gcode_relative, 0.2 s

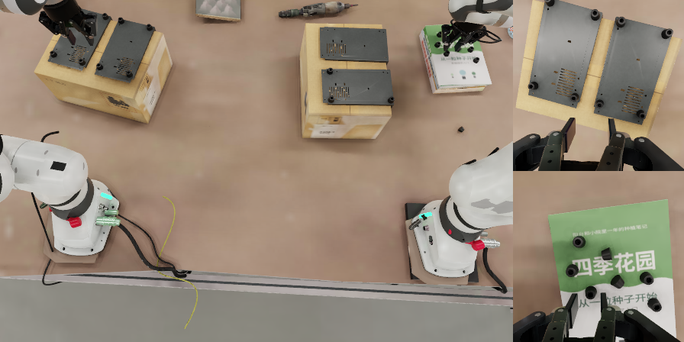R 568 -579 93, -1 0 -100, 2 -100 0, 32. L 378 509 294, 0 0 -100, 2 -100 0, 44. Camera -278 22 1205, 33 1 -94, 5 -100 1

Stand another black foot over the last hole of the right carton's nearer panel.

T1 G91 G1 X-0.2 Y0.5 Z-7.0 A0.0 B0.0 C0.0 S32.7
T2 G91 G1 X0.0 Y0.0 Z0.0 A0.0 B0.0 C0.0 S43.7
